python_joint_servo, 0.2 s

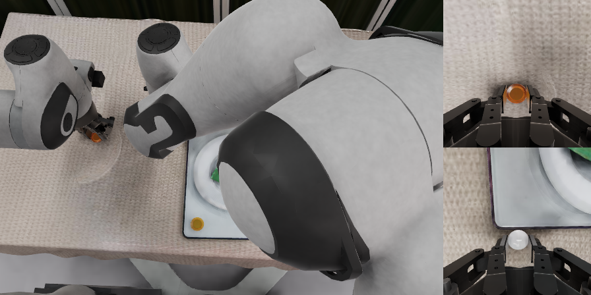R joints 25 27 10 -126 -10 153 85, 444 76 20, 0 0 -100, -100 -4 0, 27. L joints 8 12 -5 -154 3 165 -41, 407 273 23, 0 0 -100, -5 -100 0, 27. Camera 82 -50 825, 36 3 -93, 7 -100 0
right.servo_j([0.443, 0.476, 0.173, -2.203, -0.169, 2.667, 1.491])
right.gripper.move(0.027)
left.servo_j([0.148, 0.206, -0.079, -2.684, 0.060, 2.884, -0.719])
left.gripper.move(0.027)

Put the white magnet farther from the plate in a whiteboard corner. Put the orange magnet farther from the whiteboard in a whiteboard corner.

right.servo_j([0.416, 0.419, 0.198, -2.222, -0.159, 2.629, 1.408])
right.gripper.move(0.000)
left.servo_j([0.151, 0.131, -0.094, -2.697, 0.037, 2.822, -0.718])
left.gripper.move(0.000)
